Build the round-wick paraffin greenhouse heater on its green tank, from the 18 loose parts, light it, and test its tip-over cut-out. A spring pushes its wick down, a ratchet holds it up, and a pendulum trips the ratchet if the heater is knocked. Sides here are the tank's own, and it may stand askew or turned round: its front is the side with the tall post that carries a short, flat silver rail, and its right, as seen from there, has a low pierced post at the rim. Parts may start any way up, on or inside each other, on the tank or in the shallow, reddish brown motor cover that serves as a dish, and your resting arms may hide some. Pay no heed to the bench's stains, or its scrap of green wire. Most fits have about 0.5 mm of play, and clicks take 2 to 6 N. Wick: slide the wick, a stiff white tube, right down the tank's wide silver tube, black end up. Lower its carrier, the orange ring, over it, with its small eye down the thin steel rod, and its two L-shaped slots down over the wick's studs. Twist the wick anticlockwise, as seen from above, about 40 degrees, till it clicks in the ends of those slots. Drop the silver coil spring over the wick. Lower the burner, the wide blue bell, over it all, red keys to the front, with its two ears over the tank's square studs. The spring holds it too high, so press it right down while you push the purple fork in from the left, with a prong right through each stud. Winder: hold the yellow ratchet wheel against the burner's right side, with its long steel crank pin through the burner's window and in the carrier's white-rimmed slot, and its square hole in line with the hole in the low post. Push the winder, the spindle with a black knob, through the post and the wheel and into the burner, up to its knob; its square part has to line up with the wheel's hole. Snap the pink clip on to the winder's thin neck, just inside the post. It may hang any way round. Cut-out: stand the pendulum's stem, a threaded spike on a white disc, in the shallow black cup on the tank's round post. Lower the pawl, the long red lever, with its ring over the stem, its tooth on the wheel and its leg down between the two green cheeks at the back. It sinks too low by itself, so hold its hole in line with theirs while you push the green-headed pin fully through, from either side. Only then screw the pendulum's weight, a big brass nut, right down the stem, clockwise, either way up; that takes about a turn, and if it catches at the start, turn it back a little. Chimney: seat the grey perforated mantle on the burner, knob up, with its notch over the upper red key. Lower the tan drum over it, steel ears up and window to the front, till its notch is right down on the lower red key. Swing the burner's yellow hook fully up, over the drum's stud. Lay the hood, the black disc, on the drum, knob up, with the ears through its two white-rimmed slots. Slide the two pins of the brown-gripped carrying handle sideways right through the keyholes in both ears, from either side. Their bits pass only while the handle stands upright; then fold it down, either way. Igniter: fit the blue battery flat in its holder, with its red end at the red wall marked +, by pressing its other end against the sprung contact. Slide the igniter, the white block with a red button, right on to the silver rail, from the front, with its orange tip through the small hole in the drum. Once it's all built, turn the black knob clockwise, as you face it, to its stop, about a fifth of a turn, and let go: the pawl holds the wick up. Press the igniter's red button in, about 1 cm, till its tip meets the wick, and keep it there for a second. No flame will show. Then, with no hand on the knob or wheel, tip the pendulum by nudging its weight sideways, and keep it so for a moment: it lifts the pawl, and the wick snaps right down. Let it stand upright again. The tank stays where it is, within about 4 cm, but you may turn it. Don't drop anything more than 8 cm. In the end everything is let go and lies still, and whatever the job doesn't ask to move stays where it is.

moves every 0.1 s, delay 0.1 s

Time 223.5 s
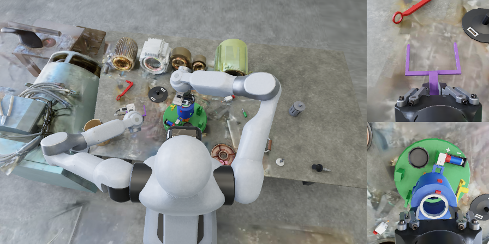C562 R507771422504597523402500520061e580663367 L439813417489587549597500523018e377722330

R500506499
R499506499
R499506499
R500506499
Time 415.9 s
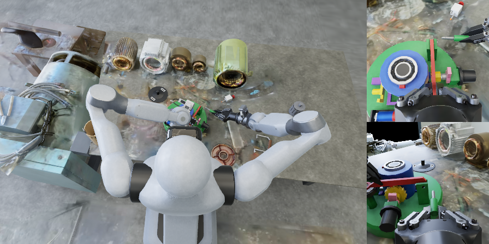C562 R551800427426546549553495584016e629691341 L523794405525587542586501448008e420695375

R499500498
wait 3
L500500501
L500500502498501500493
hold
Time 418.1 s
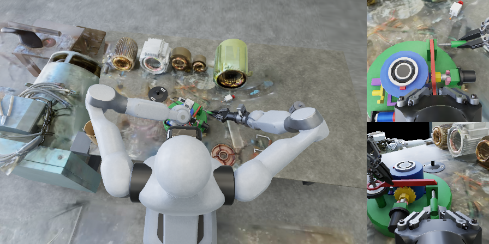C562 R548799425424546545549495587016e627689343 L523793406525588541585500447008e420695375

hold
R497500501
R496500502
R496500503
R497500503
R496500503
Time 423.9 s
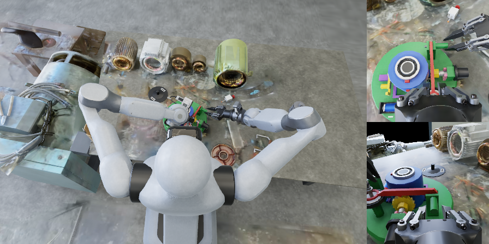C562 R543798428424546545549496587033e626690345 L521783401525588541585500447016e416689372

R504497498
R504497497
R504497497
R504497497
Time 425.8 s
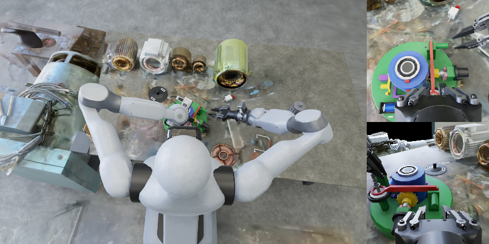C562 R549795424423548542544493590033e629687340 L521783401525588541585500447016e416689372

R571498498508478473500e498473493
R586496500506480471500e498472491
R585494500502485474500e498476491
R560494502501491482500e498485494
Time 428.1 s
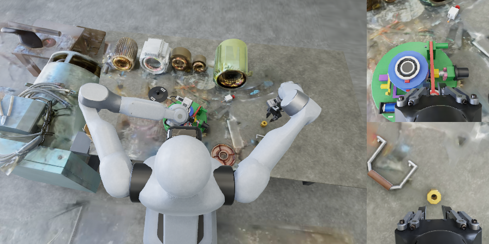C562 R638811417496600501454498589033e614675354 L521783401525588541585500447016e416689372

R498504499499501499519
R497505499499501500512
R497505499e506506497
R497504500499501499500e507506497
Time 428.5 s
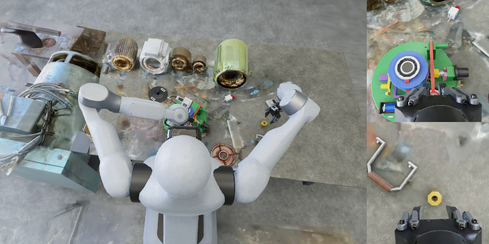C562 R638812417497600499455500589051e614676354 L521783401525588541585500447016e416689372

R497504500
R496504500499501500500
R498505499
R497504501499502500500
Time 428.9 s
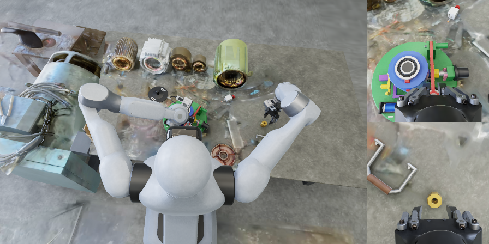C562 R637814417498600498456501590051e615678354 L521783401525588541585500447016e416689372

R497504501
R497504501
R498504500499501499500
R498504500
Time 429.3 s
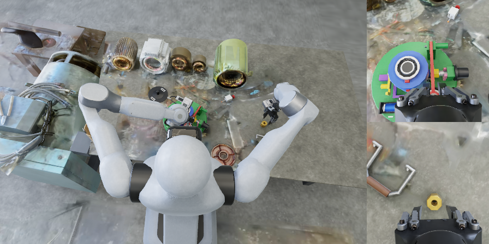C562 R636816417499600497458502591051e614679355 L521783401525588541585500447016e416689372

R499504500e504505498
R500505500e505506497
R500505500
R500505500
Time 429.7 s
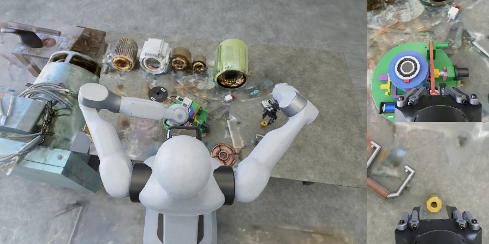C562 R635817417499600496458503591051e615681355 L521783401525588541585500447016e416689372

R501505500
R501505500
R500505501
R500505501
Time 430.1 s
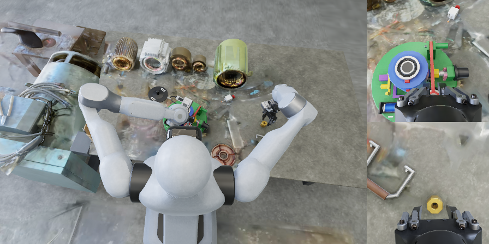C562 R636819416499600496459503591051e615682355 L521783401525588541585500447016e416689372

R500505501
R500505501
R500505501
R500505501
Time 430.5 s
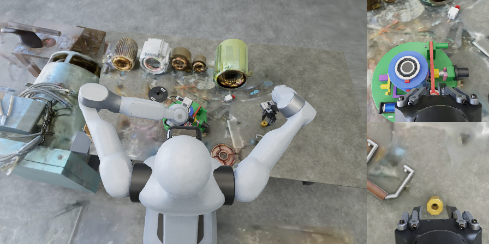C562 R636821416499600496459503591051e614683356 L521783401525588541585500447016e416689372

R499505501
R499504501
R499502501501500501460e504503497
R500500501501500500460e505502496
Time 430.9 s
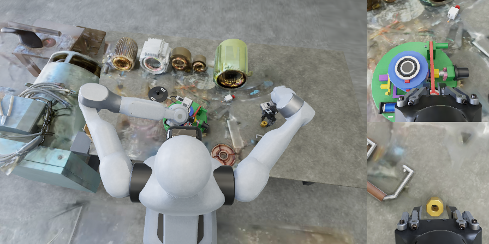C562 R636823417499600497458502591040e614685356 L521783401525588541585500447016e416689372

R500500500500501500460
R500500500500500500466
R500500500500500500466
R500500500500500500466
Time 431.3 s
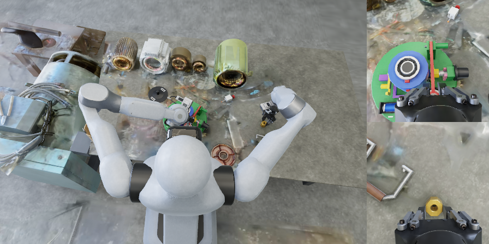C562 R636823417499600497458502591035e615685355 L521783401525588541585500447016e416689372

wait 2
L500499503501500499500e499500500
L501497509503501498500e498497499
L503493517505502497500e497494497
L503488526507503496500e495491496
L503484534509504495500e493488494
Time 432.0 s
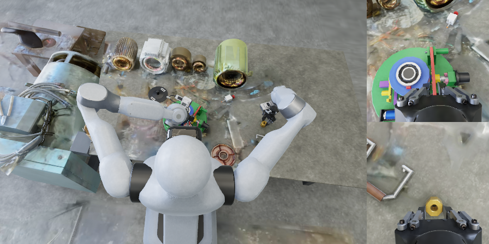C562 R636823417499600497458502591035e615685355 L522782405529585544583500445016e414687371

L501480539511506495500e491485492
L500477540512508495500e489484490
L497475540513509496500e488483489
L494474537514512497500e488481487
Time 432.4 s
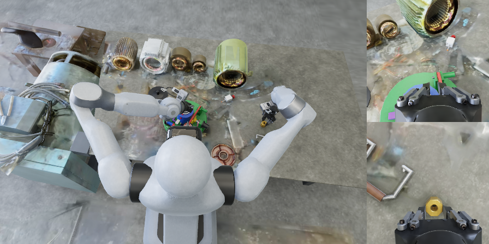C562 R636823417499600497458502591035e615685355 L523774420542574553577503436016e410682368

L491474533513514499500e487480485
L485476529512515501500e486481484
L481479523512516503500e486482483
L474485516511517506500e486483482
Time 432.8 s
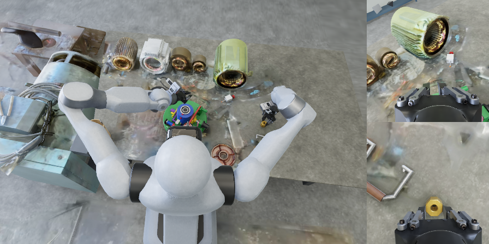C562 R636823417499600497458502591035e615685355 L519764430555563554560515421016e405674362

L469491509508518509500e486483482
L462497506506517511500e487484481
L456502502505515513500e487486481
L450507498503514515500e488488481
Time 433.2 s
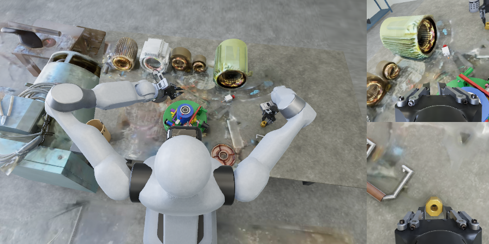C562 R636823417499600497458502591035e615685355 L505763432560566545533531411016e399668355

L446510494501514515500e489489482
L443511494500512515500e489490482
L442512493498509515500e490492484
L446510492498507514500e492493486
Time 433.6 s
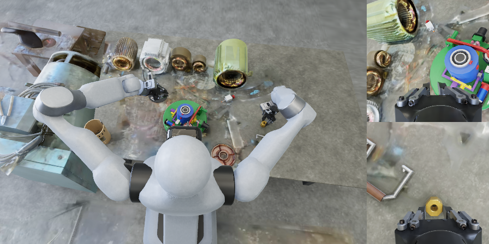C562 R636823417499600497458502591035e615685355 L480769428550580532503535406016e394664347

L451508493498506513500e493494487
L459506492497505510500e494496490
L470503495498503507500e496497493
L481502498499501504500e498498495
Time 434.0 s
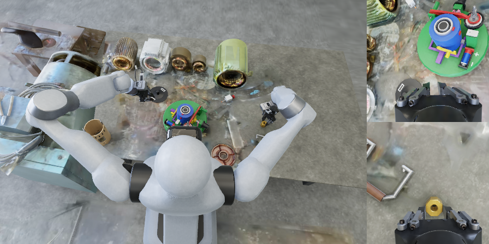C562 R636823417499600497458502591035e615685355 L464772425541588526492532406016e392662343

L493500500e499499498
L498499501
L499499501
L499499501
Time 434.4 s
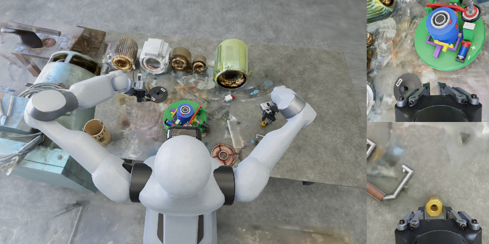C562 R636823417499600497458502591035e615685355 L461772424539589525491531405016e391662342

hold
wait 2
L488500501500499502500e497501496
L454502501498496507500e488504487
L411506497495492511500e478510475
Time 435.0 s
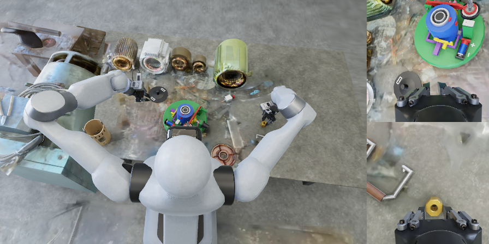C562 R636823417499600497458502591035e615685355 L456772424536590525490530405016e389663340

L379509488492487514500e471516466
L363512472488483515500e470522461
L368514457486482513500e472525461
L385515448485481511500e477526464
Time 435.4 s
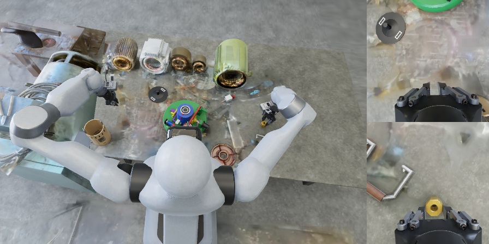C562 R636823417499600497458502591035e615685355 L400777413509599512505512401016e378671326

L414513449487484508500e483522472
L451508467492490504500e491514482
L482503487497496501500e497506493
L497500499
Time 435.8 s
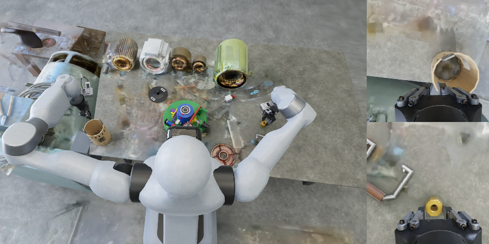C562 R636823417499600497458502591035e615685355 L377780399500600500520500402016e372677317

hold
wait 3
R501483500
R500465500
R500449504
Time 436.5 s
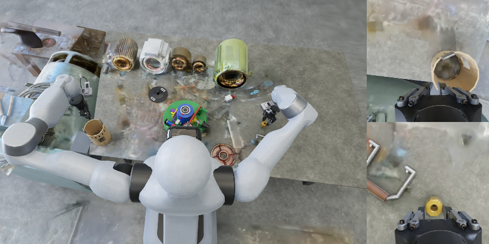C562 R636816416499600496458503591035e616680353 L377780399500600500520500402016e372677317

R499444504
R499442503
R499442503
R499443503
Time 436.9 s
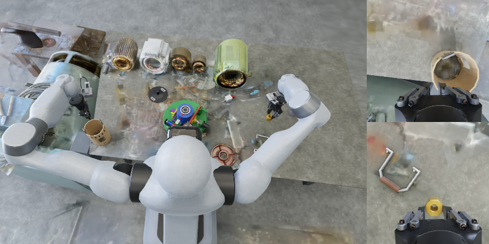C562 R636796416499600496458503591035e617669347 L377780399500600500520500402016e372677317

R499443503
R499465503
R500488503
hold
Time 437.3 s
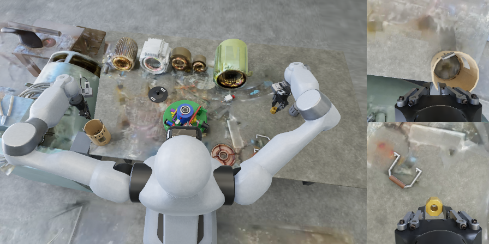C562 R636779416499600497458503591035e617660341 L377780399500600500520500402016e372677317

hold
R494498505501498500490e498498502
R478494518503491499490e491494506
R455488534506480497490e481488511
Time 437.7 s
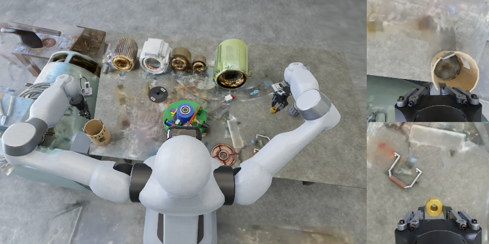C562 R634779417499600497456502590035e616659341 L377780399500600500520500402016e372677317

R428483545508470497490e472482515
R404483544508463497490e464479517
R383484535507457498490e457477517
R366487519505452498490e451477516
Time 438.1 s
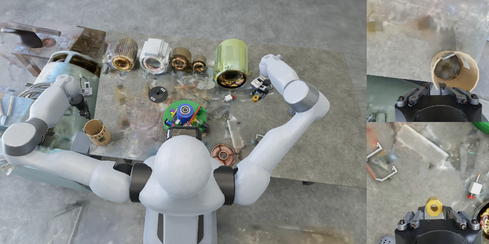C562 R603773434503600509420497560035e604653347 L377780399500600500520500402016e372677317

R359493498503450498490e447478513
R360501473499449499490e445480510
R373507450495451498490e446482507
R393512435493455497490e449486503
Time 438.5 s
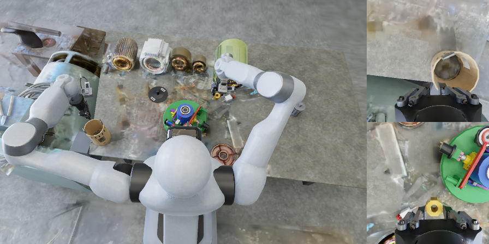C562 R546771429497599512400498491035e583644353 L377780399500600500520500402016e372677317

R416515429492460497490e454489501
R441515432492468496490e461492499
R463512445493476496490e471494498
R480507466496486498490e483497498
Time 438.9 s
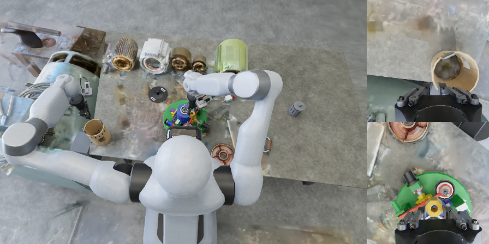C562 R514778398500600498422499438035e565640354 L377780399500600500520500402016e372677317

R493502488499495499490e494498499
R499499498
hold
hold
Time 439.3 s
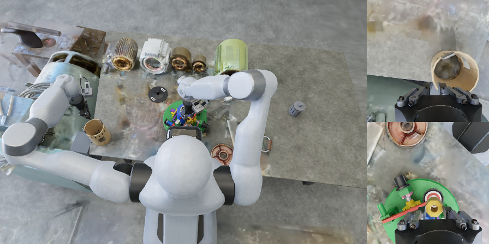C562 R513778394501600497424499435035e562640354 L377780399500600500520500402016e372677317

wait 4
R499502501
R499504501501500499490
R498505501502500498490e508510509
R499505500502501498490e514513512
R497504497
R497502497
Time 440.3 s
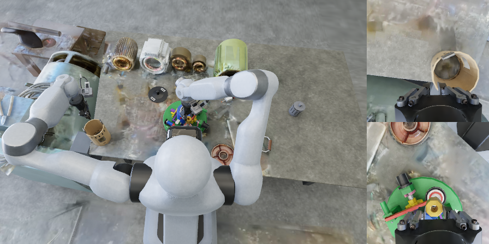C562 R512779395503600500424503435035e564642356 L377780399500600500520500402016e372677317

hold
hold
R500503499
R500505499
R500506500e513513510
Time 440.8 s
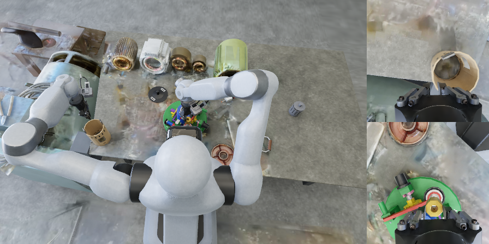C562 R512780395503600500424502435035e566643357 L377780399500600500520500402016e372677317

R501506500e517516512
R498506498
R498505499
R500505500
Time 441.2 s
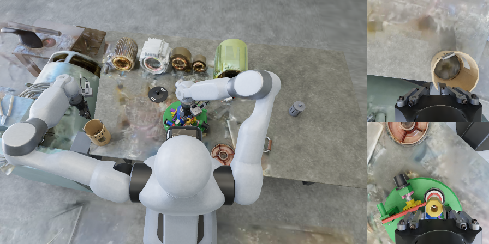C562 R512782395503600500424502435035e569647359 L377780399500600500520500402016e372677317

R500505500e511513508
R500505500e513515509
R498506499
R499506500
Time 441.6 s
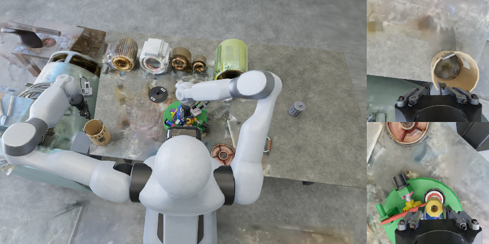C562 R512784395503600500424503435035e572650362 L377780399500600500520500402016e372677317

R500505501
R500505500e507511506
R500505500e508512506
R499505499
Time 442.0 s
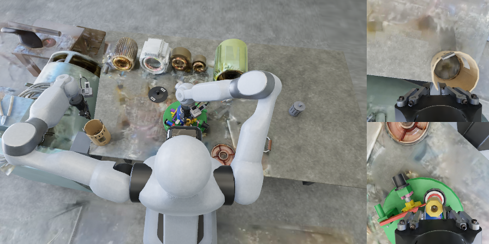C562 R512786395503600500424503435035e573653363 L377780399500600500520500402016e372677317

R500505500
R500506500
R500500500
hold
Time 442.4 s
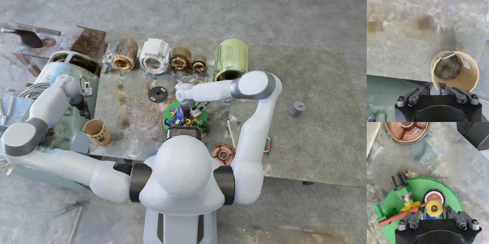C562 R512786395503600500424502435035e574654364 L377780399500600500520500402016e372677317

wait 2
R500500500501521501490
R500502500501542501490
R502502500501547501490e499503502
R501501501501547501490e512512506
R500501499501548502490
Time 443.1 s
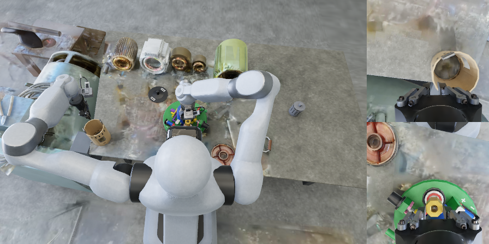C562 R511786397502600500401502489035e572653363 L377780399500600500520500402016e372677317

R499501500501548502490
R500501500501547502490
R500501500501547501490e517519507
R499501501501548501490e519521507
